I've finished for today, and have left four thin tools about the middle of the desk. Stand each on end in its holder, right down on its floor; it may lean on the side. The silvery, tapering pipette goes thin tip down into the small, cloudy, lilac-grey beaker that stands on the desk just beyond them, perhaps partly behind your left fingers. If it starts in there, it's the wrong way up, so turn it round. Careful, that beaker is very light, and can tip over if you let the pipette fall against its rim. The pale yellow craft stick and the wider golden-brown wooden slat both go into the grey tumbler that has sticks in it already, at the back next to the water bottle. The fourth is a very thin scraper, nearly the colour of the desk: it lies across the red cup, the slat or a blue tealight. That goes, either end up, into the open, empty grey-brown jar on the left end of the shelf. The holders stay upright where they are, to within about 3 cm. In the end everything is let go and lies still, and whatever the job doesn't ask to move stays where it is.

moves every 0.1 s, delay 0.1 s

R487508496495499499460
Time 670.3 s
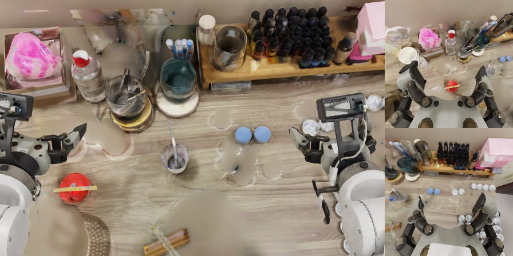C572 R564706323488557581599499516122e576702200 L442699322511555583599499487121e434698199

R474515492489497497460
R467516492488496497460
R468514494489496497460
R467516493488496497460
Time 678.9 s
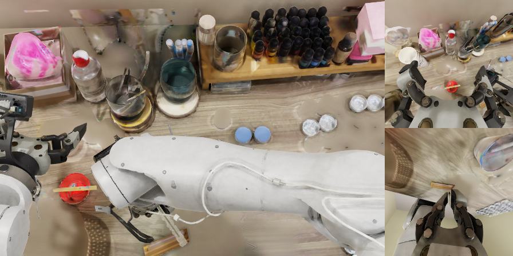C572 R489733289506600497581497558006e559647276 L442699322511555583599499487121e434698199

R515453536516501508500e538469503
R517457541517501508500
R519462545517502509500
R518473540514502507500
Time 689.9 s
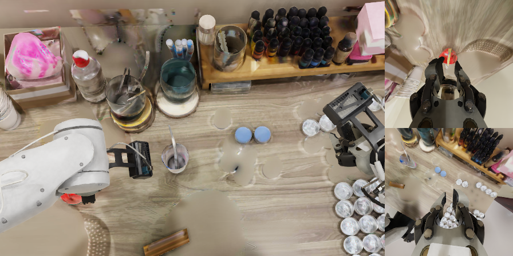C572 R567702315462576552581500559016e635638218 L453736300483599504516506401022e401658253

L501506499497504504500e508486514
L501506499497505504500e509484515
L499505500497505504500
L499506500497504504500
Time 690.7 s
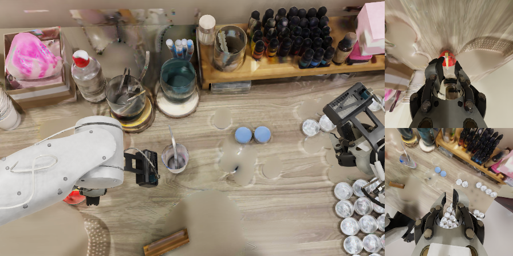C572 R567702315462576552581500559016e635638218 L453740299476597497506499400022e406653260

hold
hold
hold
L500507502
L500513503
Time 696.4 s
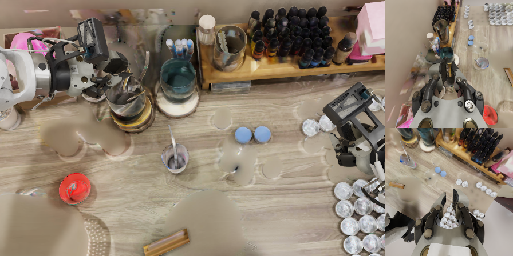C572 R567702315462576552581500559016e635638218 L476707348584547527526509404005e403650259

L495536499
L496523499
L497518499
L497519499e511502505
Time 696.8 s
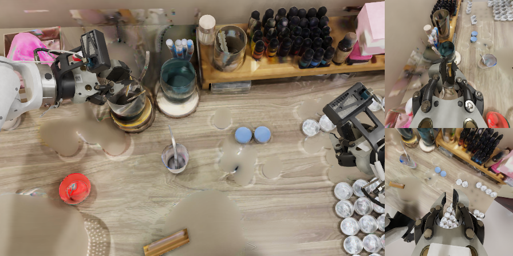C572 R567702315462576552581500559016e635638218 L475717349584546528527509404005e409655260

L497521498e511502506
L497516499
L497511501
L498510500
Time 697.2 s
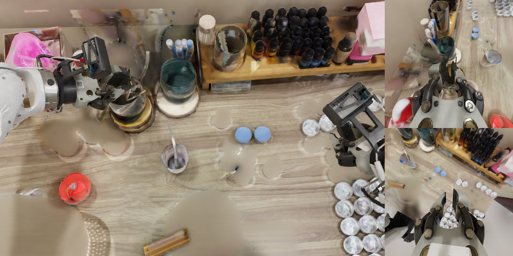C572 R567702315462576552581500559016e635638218 L475723348584546528527508404005e413656262

L498511498
L498510498
L498511499
L498509499
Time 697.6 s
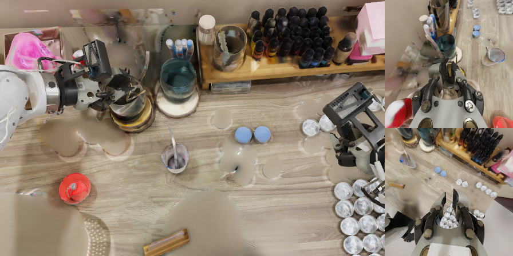C572 R567702315462576552581500559016e635638218 L474726349584546528527509404005e415657262

L498507498
L498504498
L499503498
L499503498
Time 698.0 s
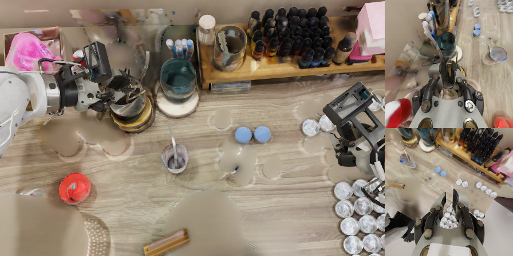C572 R567702315462576552581500559016e635638218 L474728349584546528527509404005e417658263

L499502498
L499502498
L498502499
L498502500
L498502500
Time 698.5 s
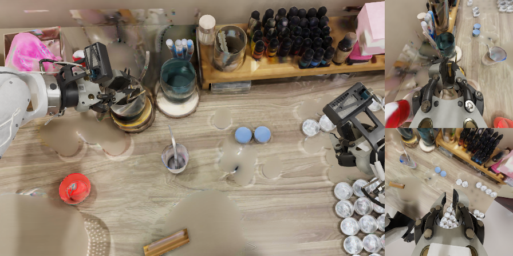C572 R567702315462576552581500559016e635638218 L474728348584546528527509404005e417658263

L499502499
L499502499
L499502499
L499502498
L499502498499500500514
L498502499499500500509
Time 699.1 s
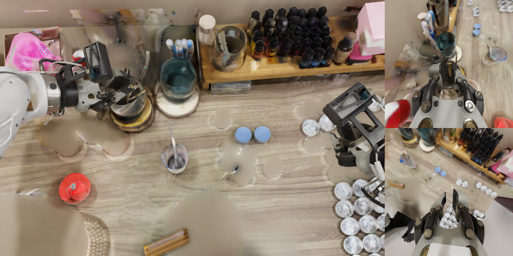C572 R567702315462576552581500559016e635638218 L474728348584546528527508404007e417658263

L498502500500500500505
L499502499
L499503499
L499503499
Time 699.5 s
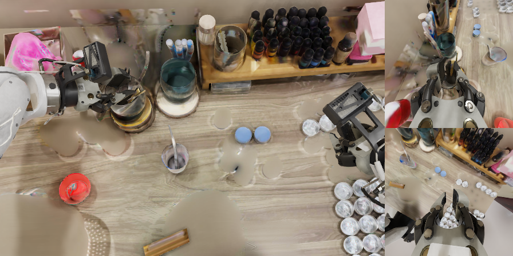C572 R567702315462576552581500559016e635638218 L474728349584546528527509404015e416658263

L505479498
L511456497
L508460501
L502486501
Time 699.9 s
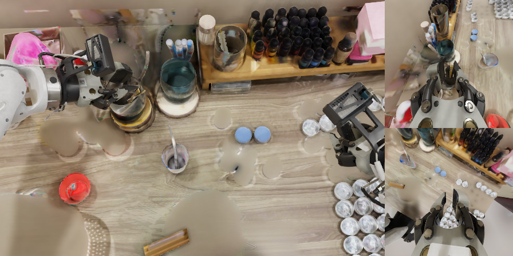C572 R567702315462576552581500559016e635638218 L477718348584547528527508404015e410654261

L498502499
L498502499
L498502499
L497502500
L497502500
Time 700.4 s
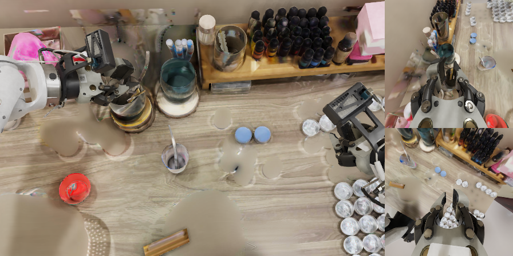C572 R567702315462576552581500559016e635638218 L477716348584546528527508404015e408653261

L498502500
L498502499
L498502499
L498502499
L498502499
L498502500
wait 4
L504486485497499508533
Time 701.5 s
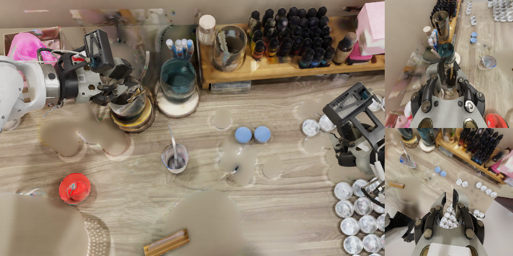C572 R567702315462576552581500559016e635638218 L477716348584546528527509404015e407652260

L508471472494498516533
L514458463494500516521
L516462460494500516506
L514481461495500515500
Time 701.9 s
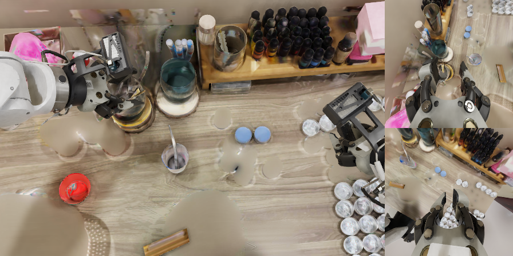C572 R567702315462576552581500559016e635638218 L480708337571566525529505404047e397643256

L514494463496501512500
L511502467496500511500
L510504468496499511500
L510506467495499512500
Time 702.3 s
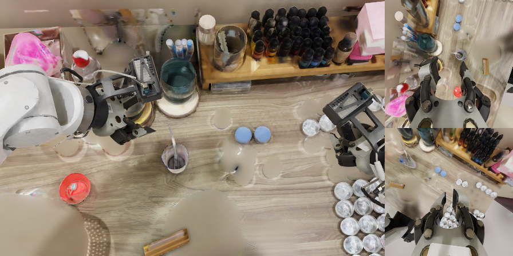C572 R567702315462576552581500559016e635638218 L485706323556580521530504405048e395638256

L512507467495500511500e507503505
L513506467496500511500e509505507
L513507466495500511500
L513506467495501511500
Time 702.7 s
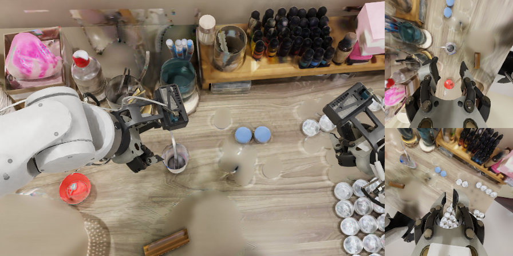C572 R567702315462576552581500559016e635638218 L488709310541590516531503405048e398638258

L512507468496500511500
L512508467496500512500
L511509467495500512500
L511514471495500511500
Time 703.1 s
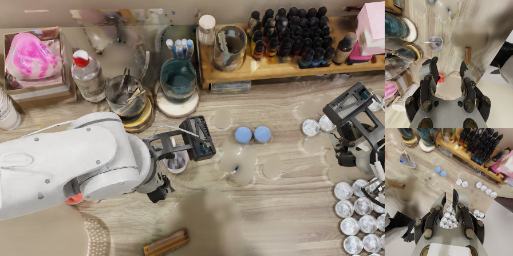C572 R567702315462576552581500559016e635638218 L493713297524597510532501405048e405638264

L509519472495500512500
L508520474495499512500
L507525478495499512500
L505531482495499512500
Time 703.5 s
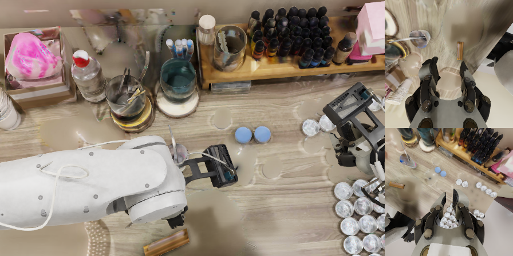C572 R567702315462576552581500559016e635638218 L497720286507600503534501406048e417640269

L503531484495499512500e535501510
L502531486495499512500e538499509
L502530490496499513500
L502528490496499512500
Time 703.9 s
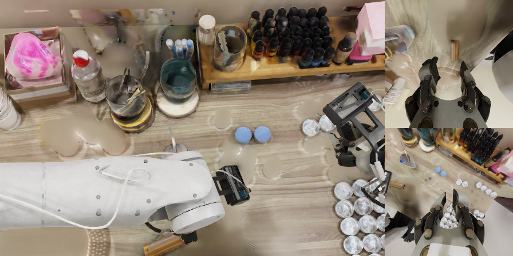C572 R567702315462576552581500559016e635638218 L498733280490599496535499406048e431642273

L502518491497499507500
L500515493498499505500e521495502
L500516494498499506500e524493502
L499514497499500507500
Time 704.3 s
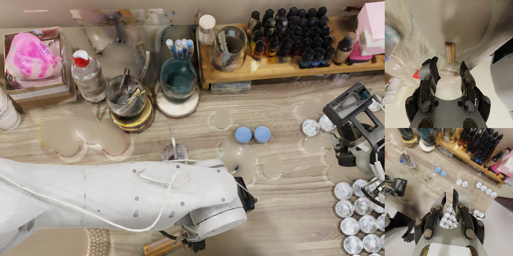C572 R567702315462576552581500559016e635638218 L500741276480598491536498407048e442644274

L500511497499500505500
L500509495498500504500
L500508496498499503500e516494500
L500507496499499503500e516491500
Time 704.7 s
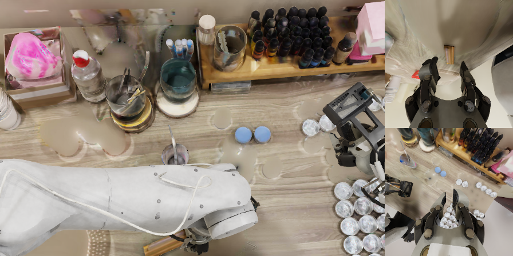C572 R567702315462576552581500559016e635638218 L500745275474596488537499407048e449645273

L498505501501500504500
L500506499499500503500
L500506498
L499503498e507496500
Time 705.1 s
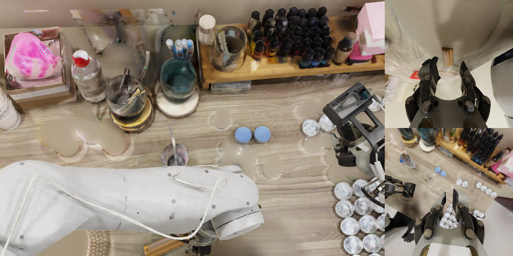C572 R567702315462576552581500559016e635638218 L500748274470595488537499407048e454644273

L499501499e505494500
L498499502
hold
hold
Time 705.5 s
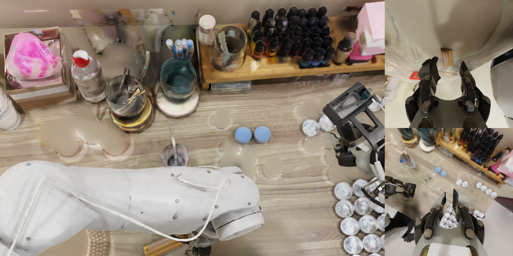C572 R567702315462576552581500559016e635638218 L500748274470594487537499407048e456644273

hold
L500507502
L500514503
L499515502
L499512502
L500510502
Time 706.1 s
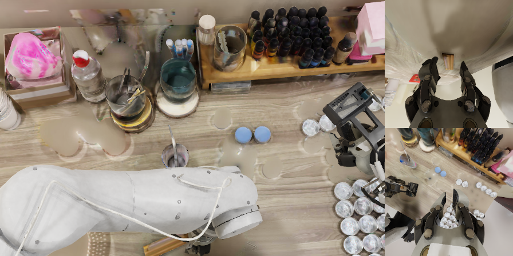C572 R567702315462576552581500559016e635638218 L500753275470595487537499407048e457646272

L500509501
L500508501
L500508502e507502498
L500508502e507502498
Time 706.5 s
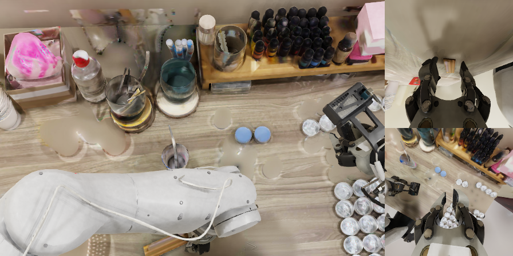C572 R567702315462576552581500559016e635638218 L500756276470595487537499407048e458648271

L499504502
L500502500
hold
hold
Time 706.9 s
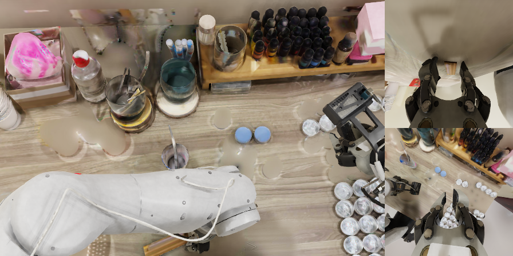C572 R567702315462576552581500559016e635638218 L500758276470594487537499407048e459648271

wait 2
L500500500500500500494
L500500500500500500494
L500500500500500500488
L500500499500500500488
L500500499500500500488
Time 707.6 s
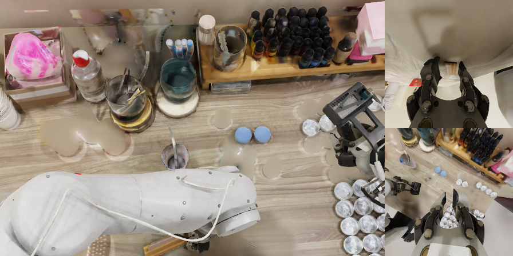C572 R567702315462576552581500559016e635638218 L500758276470594487537499407037e459648271

L500500499500500500488
L500500499500500500488
L500500499500500500488
L500500499500500500488
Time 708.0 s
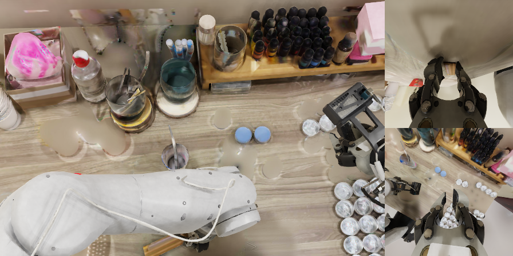C572 R567702315462576552581500559016e635638218 L500758276470595488537500407026e459648271

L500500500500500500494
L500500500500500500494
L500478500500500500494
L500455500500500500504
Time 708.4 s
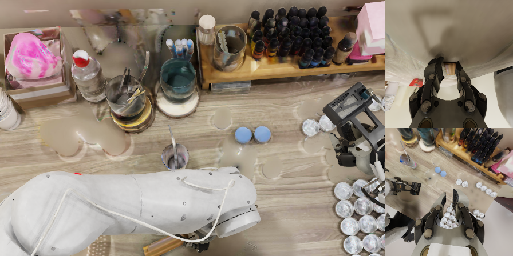C572 R567702315462576552581500559016e635638218 L500756275470594487537499407025e459647271

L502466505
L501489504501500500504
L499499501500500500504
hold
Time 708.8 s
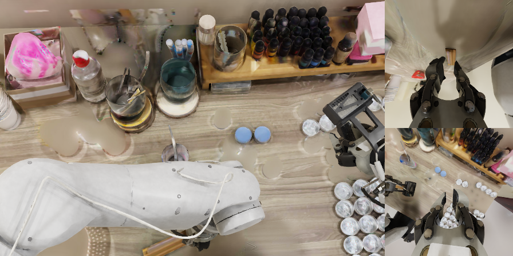C572 R567702315462576552581500559016e635638218 L500747276470594488537500407018e457641273

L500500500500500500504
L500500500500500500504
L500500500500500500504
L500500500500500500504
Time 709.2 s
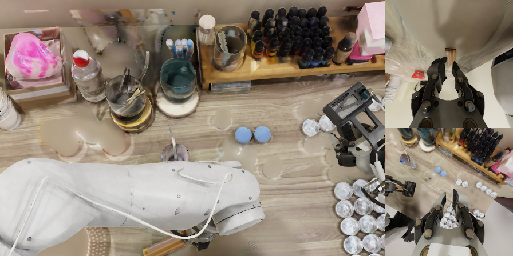C572 R567702315462576552581500559016e635638218 L500747276470594487537499407010e456641273

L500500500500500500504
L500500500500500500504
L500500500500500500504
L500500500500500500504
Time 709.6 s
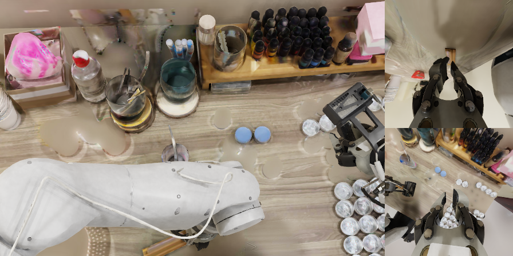C572 R567702315462576552581500559016e635638218 L500747276470594487537499407002e456641273

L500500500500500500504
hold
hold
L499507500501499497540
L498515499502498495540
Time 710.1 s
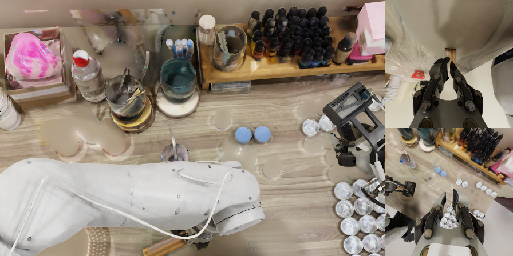C572 R567702315462576552581500559016e635638218 L500747276471595488537499407006e456641273

L496517499502498495534
L496514498502498495515
L497511499501498497505
L497509499501499498500
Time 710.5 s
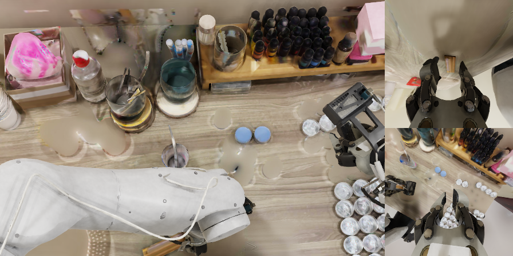C572 R567702315462576552581500559016e635638218 L500753275478597490540499408044e452643273

L498508500
L497507500
L498507501
L498508501500500499500
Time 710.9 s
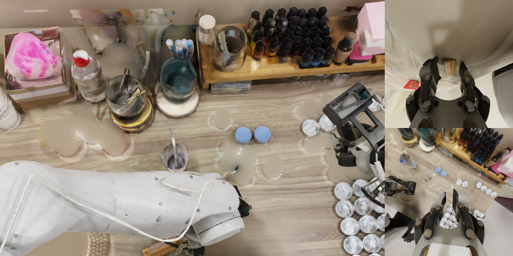C572 R567702315462576552581500559016e635638218 L499756275480597491540499408045e451645273

L499506500
L498503501
L498501501
L498501501
L498502501
L498502501
L498502501
L498502501
L498501501
L498501501
L498502502
L498502501
L498502501
L498502501
L498502501501499500493
L498502501501499500493
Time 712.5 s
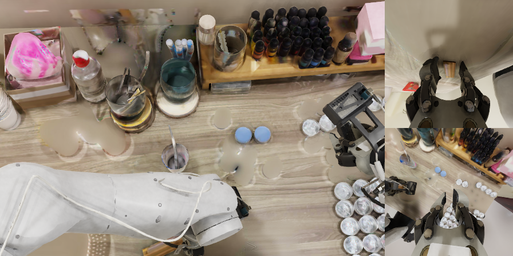C572 R567702315462576552581500559016e635638218 L499758275481598491540499408044e451646273

L499501501500500500486
L499501499499500500486
L500502498499500500486
L500502498499500500486
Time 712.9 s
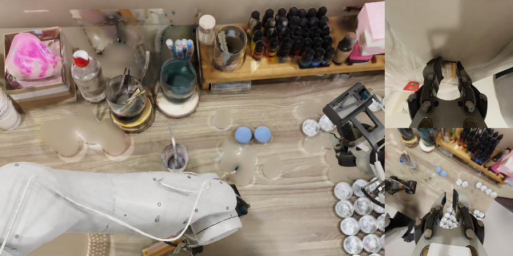C572 R567702315462576552581500559016e635638218 L499758276481598491541500409028e450646273

L500501497499501500486
L500501496499501500486
L500502496500500500493
L500502497500500500493
